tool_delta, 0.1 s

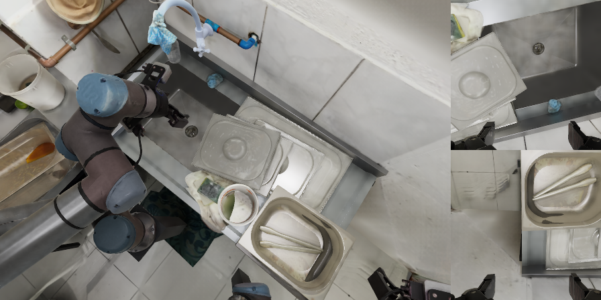R 374 569 -135, 31 87 38, -79 1 61, 88. L -148 637 331, 26 89 39, -65 -14 75, 88. Camera 998, 0 96 29, 100 0 0

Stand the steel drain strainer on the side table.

L525512592500505534500
